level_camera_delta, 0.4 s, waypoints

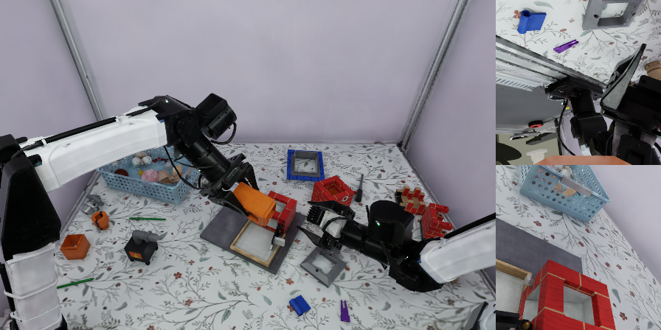R 140 537 450, -74 20 64, 43 -59 68, 61. L 0 444 411, 66 71 -26, 56 -22 80, 48. Camera 678, 0 64 77, 100 1 0

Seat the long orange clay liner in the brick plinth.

R503508515495500505501 L500500500500500500487
